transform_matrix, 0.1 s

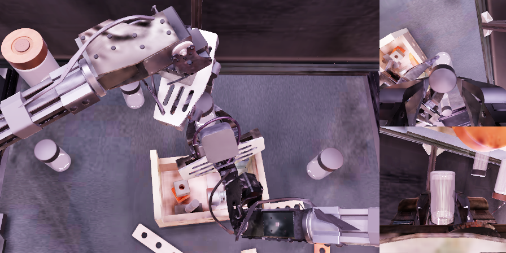R 255 -18 149, 93 30 -21, -34 93 -15, 36. L 252 -13 204, 8 -14 -99, 92 -37 13, 43. Camera -6 5 752, 36 0 -93, 0 -100 0
right matrix: -0.152 -0.338 0.929 0.255 -0.211 0.929 0.304 -0.018 -0.966 -0.150 -0.212 0.149; gripper: 0.036
left matrix: 0.382 0.920 0.085 0.252 0.919 -0.369 -0.137 -0.013 -0.095 0.131 -0.987 0.204; gripper: 0.043

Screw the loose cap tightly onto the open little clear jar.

right matrix: -0.151 -0.336 0.929 0.255 -0.212 0.930 0.302 -0.018 -0.966 -0.151 -0.212 0.149; gripper: 0.000
left matrix: 0.381 0.921 0.083 0.254 0.920 -0.368 -0.133 -0.015 -0.092 0.127 -0.988 0.191; gripper: 0.038
